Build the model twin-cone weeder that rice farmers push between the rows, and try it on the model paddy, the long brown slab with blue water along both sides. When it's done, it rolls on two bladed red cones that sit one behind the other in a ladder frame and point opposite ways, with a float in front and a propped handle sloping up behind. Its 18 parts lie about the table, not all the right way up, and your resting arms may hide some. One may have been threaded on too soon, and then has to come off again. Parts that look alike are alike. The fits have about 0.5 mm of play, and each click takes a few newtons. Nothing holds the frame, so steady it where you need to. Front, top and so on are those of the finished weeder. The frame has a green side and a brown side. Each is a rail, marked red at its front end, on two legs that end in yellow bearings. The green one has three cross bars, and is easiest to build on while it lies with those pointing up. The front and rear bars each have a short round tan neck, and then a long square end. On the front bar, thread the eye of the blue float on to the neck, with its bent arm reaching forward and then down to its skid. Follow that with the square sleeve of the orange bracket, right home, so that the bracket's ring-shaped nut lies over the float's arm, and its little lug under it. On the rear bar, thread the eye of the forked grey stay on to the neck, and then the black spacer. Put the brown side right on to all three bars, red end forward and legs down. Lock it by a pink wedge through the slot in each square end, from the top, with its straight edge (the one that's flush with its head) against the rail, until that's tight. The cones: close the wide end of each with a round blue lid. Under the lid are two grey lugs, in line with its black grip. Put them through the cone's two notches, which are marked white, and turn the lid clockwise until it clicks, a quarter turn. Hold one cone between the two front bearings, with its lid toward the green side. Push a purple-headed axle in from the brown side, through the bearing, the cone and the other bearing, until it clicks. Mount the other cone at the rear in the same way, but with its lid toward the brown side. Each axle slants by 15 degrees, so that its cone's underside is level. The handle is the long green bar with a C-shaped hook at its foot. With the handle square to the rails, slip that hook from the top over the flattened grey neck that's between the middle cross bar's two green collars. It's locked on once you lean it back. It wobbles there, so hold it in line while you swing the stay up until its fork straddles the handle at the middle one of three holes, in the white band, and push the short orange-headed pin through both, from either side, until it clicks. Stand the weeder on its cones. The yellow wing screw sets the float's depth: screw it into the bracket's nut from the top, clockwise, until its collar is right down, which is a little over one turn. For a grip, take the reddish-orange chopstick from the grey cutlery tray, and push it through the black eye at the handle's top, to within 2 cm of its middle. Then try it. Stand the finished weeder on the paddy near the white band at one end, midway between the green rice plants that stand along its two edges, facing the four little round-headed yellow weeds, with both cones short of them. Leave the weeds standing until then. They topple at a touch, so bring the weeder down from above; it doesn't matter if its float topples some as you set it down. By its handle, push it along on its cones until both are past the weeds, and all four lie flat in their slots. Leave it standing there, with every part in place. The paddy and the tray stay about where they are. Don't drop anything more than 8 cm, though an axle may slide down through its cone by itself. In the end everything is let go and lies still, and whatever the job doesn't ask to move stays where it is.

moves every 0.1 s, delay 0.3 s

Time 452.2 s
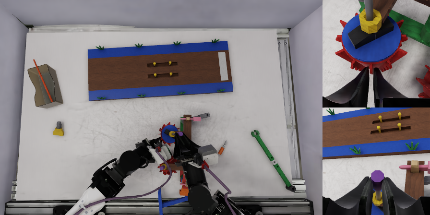C583 R519666251478515596595524518013 L505691245574546549549512414003

R497506501
R497506501
R497506501
R497506501
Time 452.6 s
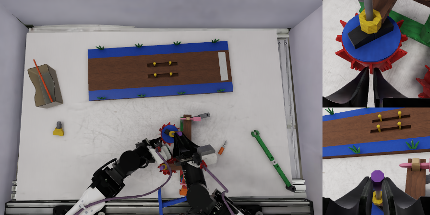C583 R518668251478515597595525518013 L505690245574546549549512414003

R497506500
R497507500
R497507500
R498507500499500501500
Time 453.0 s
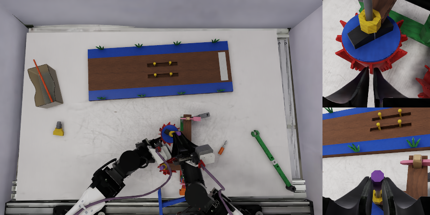C583 R518670251479514597595525517013 L505690245574546549549512414003

R498506500
R499503500
R500502500
hold
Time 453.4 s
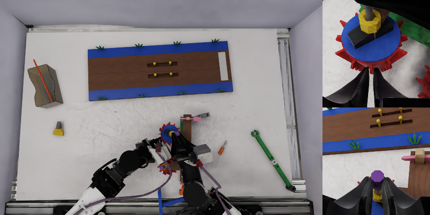C583 R517673251478515596595524518013 L505690245574546549549512414003

hold
hold
R498503500
R497504501501500501500
R497507501
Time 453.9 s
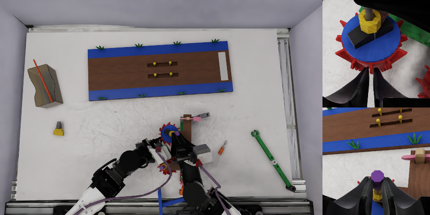C583 R517673251478515596595525518013 L505690245574546549549512414003

R497507501500500500500
R498504500
R498503500
R499502500
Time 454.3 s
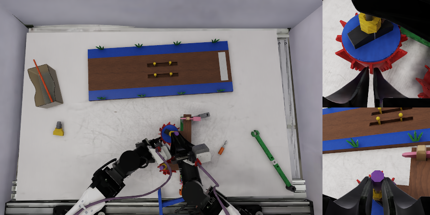C583 R517675251479515597595525517013 L505690245574546549550513414003

R499502500
hold
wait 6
R499500500500500500490
hold
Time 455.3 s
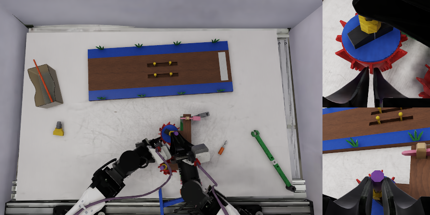C583 R516676251479515597595525517013 L505690245574546549550513414003

hold
hold
hold
R499502500
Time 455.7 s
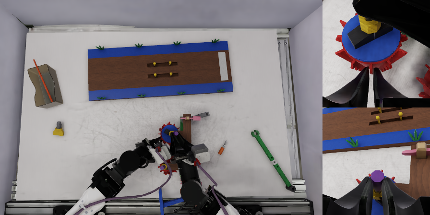C583 R516676251479515597595525517012 L505690245574546549550513414003

R499503500
R498505500
R498506500
R498506500
R498506500
R499506500
R499507500
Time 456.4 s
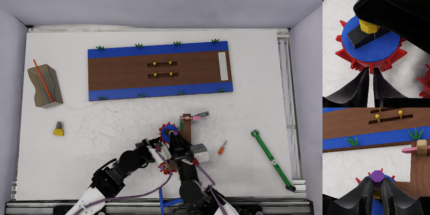C583 R516677251480515597596525516012 L505690246573546550550513414003

R499508499499498499490
R500507498
R500507498498498498490
R500508498498498498490
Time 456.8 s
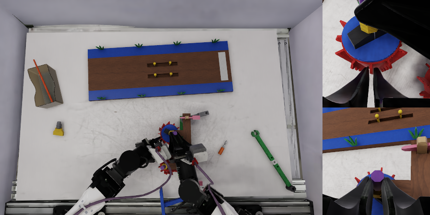C583 R515678251480515597595525516012 L505690246573546550550513414003

R500509497497498497490
R500510497497498497490
R500511496497497496490
R501512496496497496490
R501514496496497495490
R500515495495497495490
R501516495495496494490
R501518494494496494490
R501518494494496494490
R501517494494496494490
R501517494494496494490
R501518494494496493490
R501517494494496494490
R501516495495496494490
R500516495495496494490
R500516495495496494490
R500509497497498497490
R500501500500500500490
R500501500500500499515
R500502500499500499515
R500502500499500499514
R503502500
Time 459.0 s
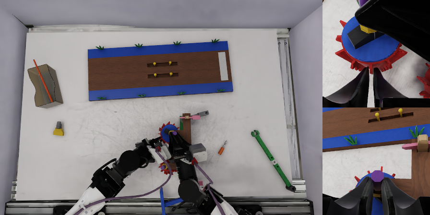C583 R515679251480515597595525516012 L505690246573546550550513414003

R509495500498502496500
R515488499496502493500
R520477500494502494500
R522466501493502496500
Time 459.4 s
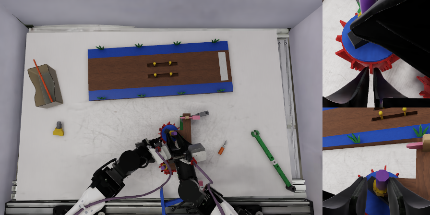C583 R514679251477515596595525518025 L505690245574546549550513414003

R530459515490508504500 L498500502
R535456526486513511500 L498500503
R547457529482518516505 L498500503
R559461525479522517505 L497501503
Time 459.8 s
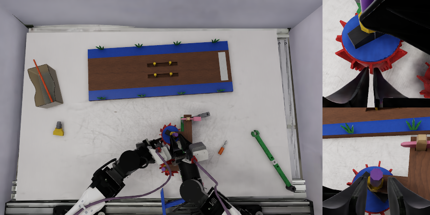C583 R519675250478526594596520518025 L506690245575546547548512413003

R565461511478523519505 L497501503
R567458500479524521500 L497501503
R567455486480526523500 L498500503
R567454476481528524500 L498501503
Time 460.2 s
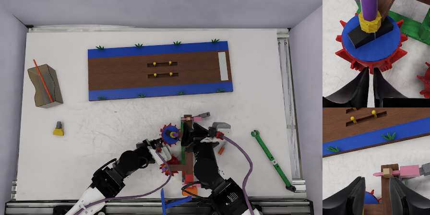C583 R531667260490541591595531497030 L506690245575546547548512413003

R554463474479528525505 L498500503
R541473476477528526505 L498500503
R515502493471526525500 L498500502
R494531510464524524500 L498500502
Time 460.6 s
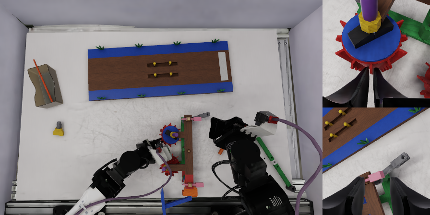C583 R554654259504563578580545460032 L506690245575546548548512413003

R478558520457524522500 L499500502
R473568521454526519500 L498500502
R476562517459527514500 L499500501
R480553514464527510500
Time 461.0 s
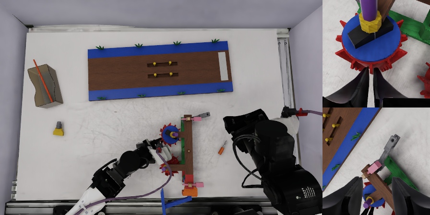C583 R554660260502587550558539429035 L506690245575546548548512413003

R487540510474522506500
R492529510482517502500
R498512506491511500500
R501498506498507499500
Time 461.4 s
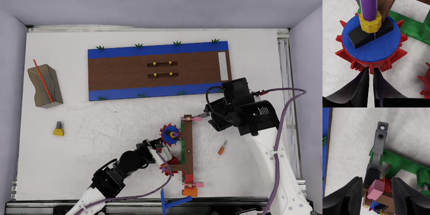C583 R545683266499600507536507407035 L506690245575546548548512413003

R504490505502504499500
R505488505503503498500
R506489506504502498500
R506490506504502498500
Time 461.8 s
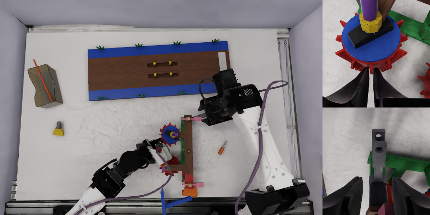C583 R544689266498600496529497404035 L506690245575546548548512413003

R506492505504501498500
R505494503503501498500
R504494503502500498500
R504494502
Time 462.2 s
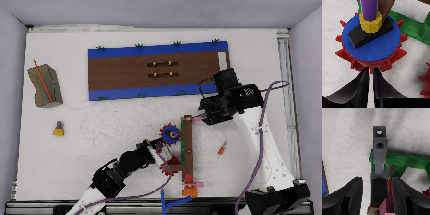C583 R543688267497600497528498404035 L506690245575546548548512413003

R503495502
R502498500
R502499499
hold
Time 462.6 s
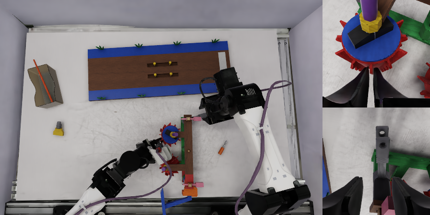C583 R544687268499600499528500404035 L506690245574546548549512413003

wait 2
R503508501502500500500
R506518504504501501500
R506525502503501501500
R505528504503500501500
R501524505504501501500
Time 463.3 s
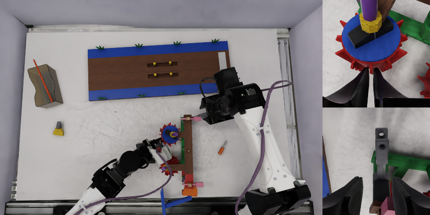C583 R545688267500600499527499404035 L506690245574546548549512414003

R499521503503501501500
R498514498503505500500
R497506495503509501500
R497501492503512501500
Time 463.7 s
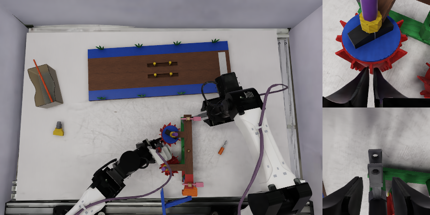C583 R547696266500600498526498403035 L506690245574546548549512414003

R497499491503513501500
R496500491502513501500
R496503491502512500500
R496504493501510500500
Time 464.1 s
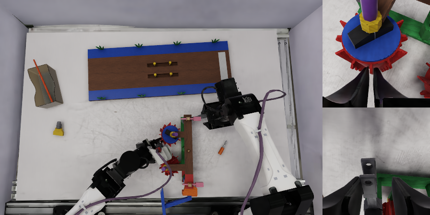C583 R547697263500600499517499402035 L506690245574546548549512414003

R496505493501508500500
R496504493501507500500
R495505491500506500500
R495504492500504500500
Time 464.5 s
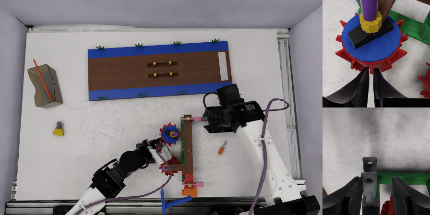C583 R548696260500600500507500400035 L506690245574546548549512414003

R494504495
R494504497
R494504498
R494505498
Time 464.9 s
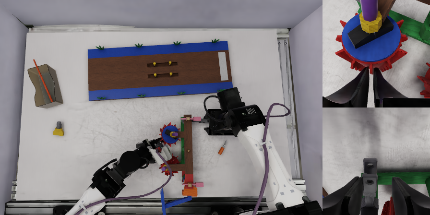C583 R548696258500600499502499400035 L506690245574546548549512414003

R494505498
R495504498
R497502499
hold
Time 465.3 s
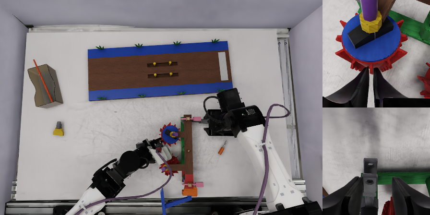C583 R548697258500600499501499400035 L506690245574546548549512414003

hold
hold
hold
hold
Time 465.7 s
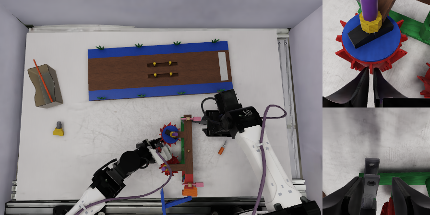C583 R547698258500600500502500400035 L506690245574546548549512414003

hold
L500500500500500500514
R500500498 L500500500500500500510
R502495498499500500500 L500500500500500500509
R503490498497501500500 L501501498
R511478501499503500500 L488497487499502503500
R519466505501505499500 L474492476499501505500
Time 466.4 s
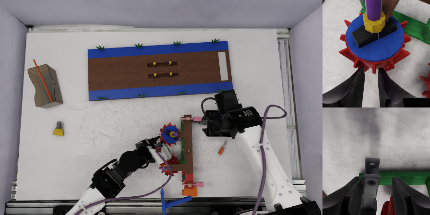C583 R547698258500600500502500400035 L505690246573546550550513415013

R545471503502513498500 L469479469505496510500
R571480498501520496500 L470472467511491514500
R589493486499526495500 L480473465510489518500
R594503476496527494500 L485479464506487521500
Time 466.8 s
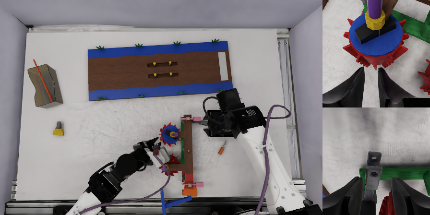C583 R550692259500600501499501400035 L501683242573544552551516416013

R587509465495527495500 L494476473498481519500
R582509462496526495500 L502467480494476515500
R577509455496527495500 L516465482495479510500
R575508452497528495500 L524474482497483509500
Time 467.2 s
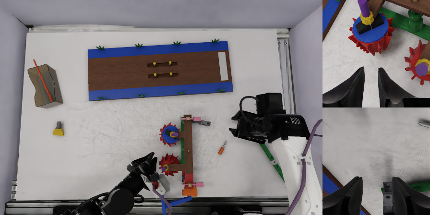C583 R577690255504600500469501405035 L501669230565545562553531421013

R568509445497528495500 L533499479504495512500
R564511440496529495500 L541514477511504514500
R553512437496527495500 L543531473518513515500
R545512439496526496500 L546535470522518514500
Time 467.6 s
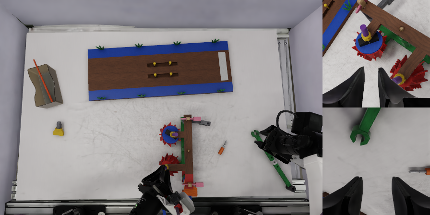C583 R601692240507600495441500419035 L512653223556546569562532428013

R531511448496521497500 L536537471519517511500
R523509458496517498500 L525540474515514511500
R513506476497509499500 L514529486510508508500
R508505488498504500500 L508518494507504505500
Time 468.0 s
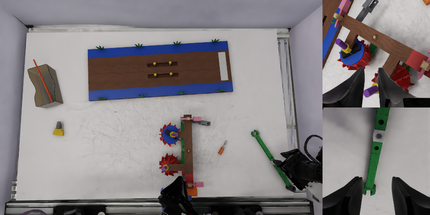C583 R616695221508599490420500440035 L525661213561544566544550426013

R505504495 L504512500504501503500
R504504497 L502512500502500503500
R503504496 L501515499501500504500
R503503496 L500516499501500504500
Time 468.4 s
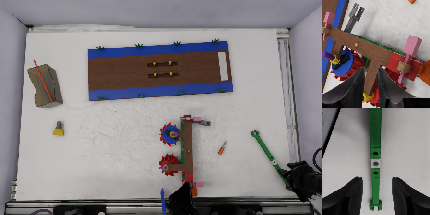C583 R618695216508599488415501447035 L528665209564542564536557427013

R502503497 L500515499501500504500
R501503498 L500512499501500503500
R500503499 L500506499
R500503499
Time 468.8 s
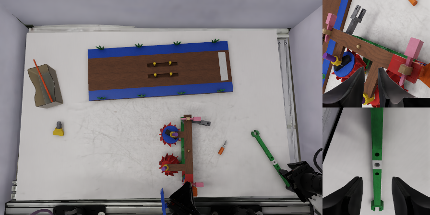C583 R619696215508599488415501447035 L528667210564542565536558427013

R500503499
R500503500
hold
hold
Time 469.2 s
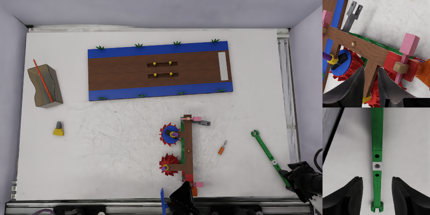C583 R619696215508599487415500447035 L528669209563543565535560428013

hold
hold
R505511501501501498500
R509520501502501497500
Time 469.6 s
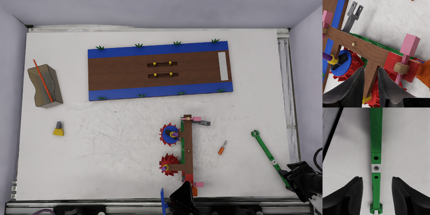C583 R619696215508599487415499447035 L528669209563542565535560428013

R510525501502501497500
R509525499502501498500
R508520500502500498500
R506517499
R505514500
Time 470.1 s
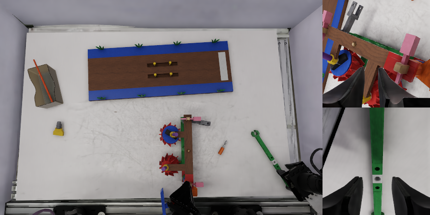C583 R620703214508599487415500448035 L528669209563543565535560428013

R504509500
R502508500500500499500
R500507498
R498509497499501501500
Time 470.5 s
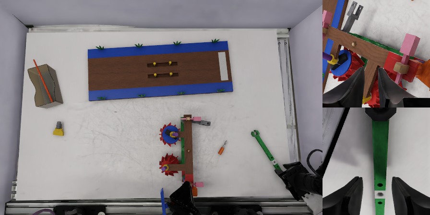C583 R622707213509599488415501448035 L528669209563543565535560428013

R497510496
R498508496
R499505497
R500502499
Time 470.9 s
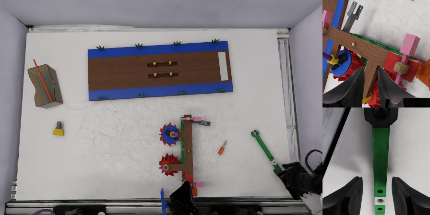C583 R621709213509599487415501448035 L528669209563543565535560428013

hold
hold
R499501500500500501464
R499501499500500501464
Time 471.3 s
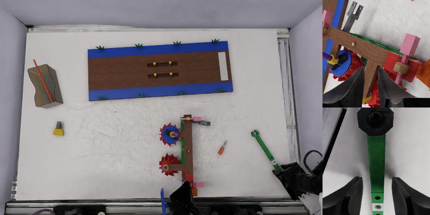C583 R621711212509599487414501448035 L528669209563543565535560428013

R499501499499500501476
R499500500500500501487
R499501500500500501487
R499501500500500501487
